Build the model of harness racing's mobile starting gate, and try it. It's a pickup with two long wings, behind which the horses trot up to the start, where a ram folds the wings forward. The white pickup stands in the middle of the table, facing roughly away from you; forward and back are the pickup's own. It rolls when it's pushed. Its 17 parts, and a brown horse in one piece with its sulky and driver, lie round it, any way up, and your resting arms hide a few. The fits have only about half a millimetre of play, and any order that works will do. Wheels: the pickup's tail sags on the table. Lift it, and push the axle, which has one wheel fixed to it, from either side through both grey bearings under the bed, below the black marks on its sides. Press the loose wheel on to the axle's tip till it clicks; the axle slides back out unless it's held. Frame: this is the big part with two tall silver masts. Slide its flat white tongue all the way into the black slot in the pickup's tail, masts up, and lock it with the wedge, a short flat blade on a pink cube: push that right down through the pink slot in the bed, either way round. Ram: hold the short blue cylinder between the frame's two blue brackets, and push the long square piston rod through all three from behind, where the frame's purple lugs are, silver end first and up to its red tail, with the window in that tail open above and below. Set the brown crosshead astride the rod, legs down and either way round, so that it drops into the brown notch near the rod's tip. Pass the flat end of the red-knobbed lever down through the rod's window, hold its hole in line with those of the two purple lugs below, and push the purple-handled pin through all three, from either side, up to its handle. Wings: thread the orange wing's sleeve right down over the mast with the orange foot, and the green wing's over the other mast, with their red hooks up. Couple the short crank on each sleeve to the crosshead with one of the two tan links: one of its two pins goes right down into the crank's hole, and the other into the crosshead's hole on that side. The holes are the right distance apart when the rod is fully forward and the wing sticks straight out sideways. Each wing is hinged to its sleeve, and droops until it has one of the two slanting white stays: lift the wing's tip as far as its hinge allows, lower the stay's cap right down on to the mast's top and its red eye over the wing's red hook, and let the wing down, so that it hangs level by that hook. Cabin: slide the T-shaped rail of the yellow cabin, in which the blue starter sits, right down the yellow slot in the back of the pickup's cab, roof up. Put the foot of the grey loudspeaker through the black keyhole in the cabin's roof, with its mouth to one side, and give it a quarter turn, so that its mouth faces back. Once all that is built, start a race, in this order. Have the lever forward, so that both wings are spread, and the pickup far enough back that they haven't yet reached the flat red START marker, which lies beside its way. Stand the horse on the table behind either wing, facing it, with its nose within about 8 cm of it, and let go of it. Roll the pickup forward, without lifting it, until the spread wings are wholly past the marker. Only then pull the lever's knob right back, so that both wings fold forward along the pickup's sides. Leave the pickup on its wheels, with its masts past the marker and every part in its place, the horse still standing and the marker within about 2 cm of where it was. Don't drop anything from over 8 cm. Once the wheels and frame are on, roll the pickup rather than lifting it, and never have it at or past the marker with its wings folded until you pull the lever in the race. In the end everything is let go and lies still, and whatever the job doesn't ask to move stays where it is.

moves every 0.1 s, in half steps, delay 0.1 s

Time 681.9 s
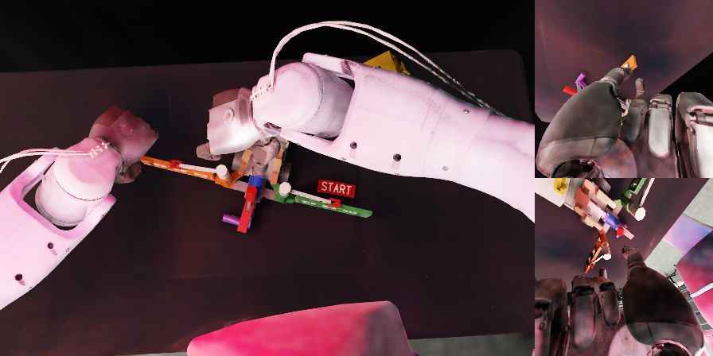C578 R489681300498600495594500466056e578607267 L443704304480598510519494598016e395629216

R522502517505508495514
R520504517505508495510
R520506517507508493505e501486496
R520508515507506493500e501486496
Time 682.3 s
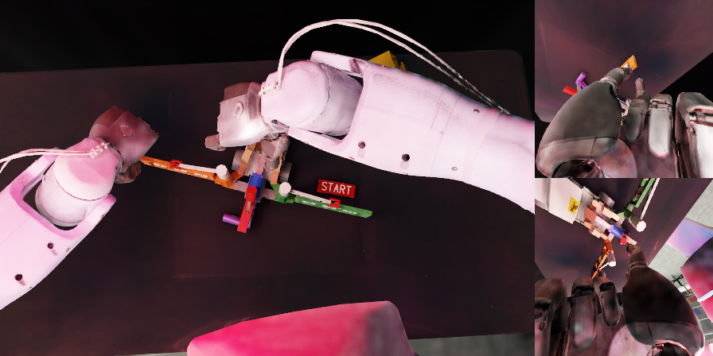C578 R494682303503600499592497461071e580605266 L443704304480598510519494598016e395629216

R518508515505506495500
R520508517505508495500
R520508517507508493500
R520508517507506493500
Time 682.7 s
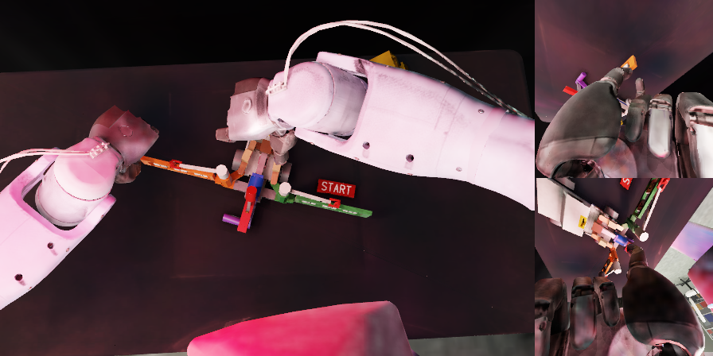C578 R498683307507600503590495456071e580604266 L443704304480598510519494598016e395629216

R520508517505506493500
R520508517505508493500
R520508517507508495500
R520510517507506495500
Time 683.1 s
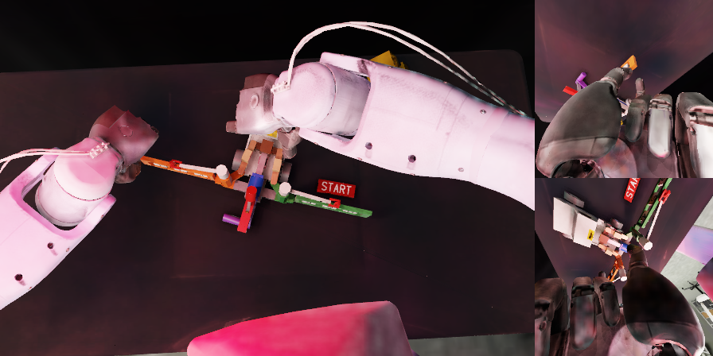C578 R502685310512599507587493451071e581603266 L443704304480598510519494598016e395629216

R520510517505506493500
R520508517505508493500
R520508517507508495500
R522508515507506495500
